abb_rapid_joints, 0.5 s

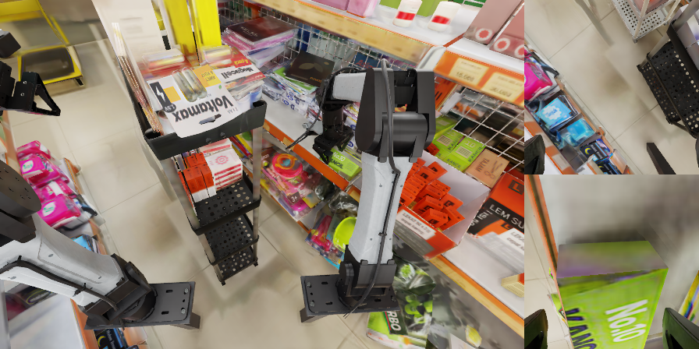R joints -2 125 97 -65 17 -37, 404 -290 36, -5 -29 -96, 59 -78 20, 71. L joints 41 91 111 -87 17 38, 279 404 302, 48 2 -88, -1 -100 -2, 98. Camera -83 -7 546, 62 -6 -78, -5 -100 3
T_ROB_R: MoveAbsJ [-1.6,124.8,97.4,-65.3,16.8,-36.9], vmax, fine, tool0;
T_ROB_R: g_MoveTo 71.3;
T_ROB_L: MoveAbsJ [40.7,90.9,110.7,-87.0,17.3,37.9], vmax, fine, tool0;
T_ROB_L: g_MoveTo 98.1;

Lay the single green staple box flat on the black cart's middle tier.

T_ROB_R: MoveAbsJ [-3.0,126.4,96.5,-62.7,14.3,-39.0], vmax, fine, tool0;
T_ROB_R: g_MoveTo 71.5;
